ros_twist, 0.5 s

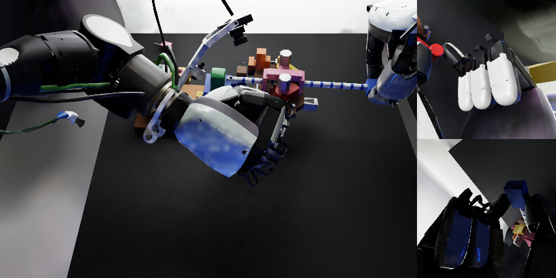R 466 -195 95, 12 46 -88, -99 16 -5, 20, tips 40 94 67, 43 48 72, 23 74 4, 38 72 -10, 49 71 -26. L 430 -46 91, 47 -54 -70, -84 -52 -15, 13, tips 35 -91 72, 34 -51 73, 17 -76 7, 31 -76 -4, 42 -80 -24. Camera 138 46 463, 56 0 -83, -4 -100 -3

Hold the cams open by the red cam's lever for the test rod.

right_twist: {linear: {x: 0.005, y: 0.038, z: 0.000}, angular: {x: 0.00, y: 0.00, z: 0.00}}
right_gripper: {position: 0.000}
right_thumb: {thumb_x: 0.000, thumb_y: 0.000, thumb_z: 0.000}
right_index: {index_x: 0.000, index_y: 0.000, index_z: 0.000}
right_middle: {middle_x: 0.000, middle_y: 0.000, middle_z: 0.000}
right_ring: {ring_x: 0.000, ring_y: 0.000, ring_z: 0.000}
right_little: {little_x: 0.000, little_y: 0.000, little_z: 0.000}
left_twist: {linear: {x: 0.000, y: 0.000, z: 0.000}, angular: {x: 0.00, y: 0.00, z: 0.00}}
left_gripper: {position: 0.000}
left_thumb: {thumb_x: 0.000, thumb_y: 0.000, thumb_z: 0.000}
left_index: {index_x: 0.000, index_y: 0.000, index_z: 0.000}
left_middle: {middle_x: 0.000, middle_y: 0.000, middle_z: 0.000}
left_ring: {ring_x: 0.000, ring_y: 0.000, ring_z: 0.000}
left_little: {little_x: 0.000, little_y: 0.000, little_z: 0.000}
